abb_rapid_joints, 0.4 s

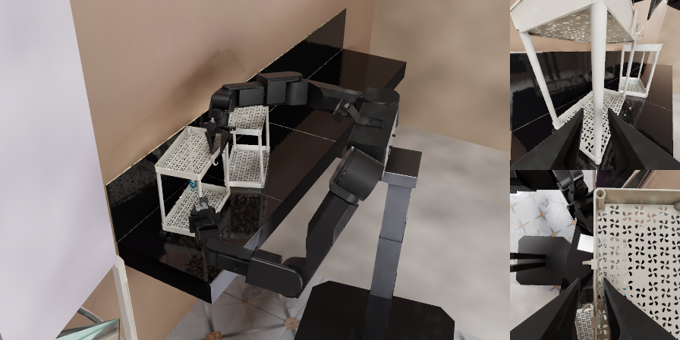R joints -85 18 77 -66 -88 45 74, 626 12 317, -1 45 -89, 100 4 1, 33. L joints 24 -24 -10 71 30 -56 -6, 633 154 173, 55 -84 -1, -84 -55 -1, 35. Torso joints 80. Base. Camera -41 1552 1380, 27 -78 -56, -95 -32 0
T_ROB_R: MoveAbsJ [-84.7,17.8,77.4,-66.3,-88.3,44.5,73.8], vmax, fine, tool0;
T_ROB_R: g_MoveTo 33.3;
T_ROB_L: MoveAbsJ [24.5,-24.1,-9.6,71.4,30.1,-55.8,-5.9], vmax, fine, tool0;
T_ROB_L: g_MoveTo 35.2;
Set_torso [80.0];
Set_base [0.0,0.0,0.0];

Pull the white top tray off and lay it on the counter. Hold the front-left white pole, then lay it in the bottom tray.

T_ROB_R: MoveAbsJ [-84.7,17.8,79.8,-66.0,-88.3,44.4,73.0], vmax, fine, tool0;
T_ROB_R: g_MoveTo 32.7;
T_ROB_L: MoveAbsJ [25.0,-23.3,-10.0,70.9,29.9,-55.7,-6.0], vmax, fine, tool0;
T_ROB_L: g_MoveTo 34.7;
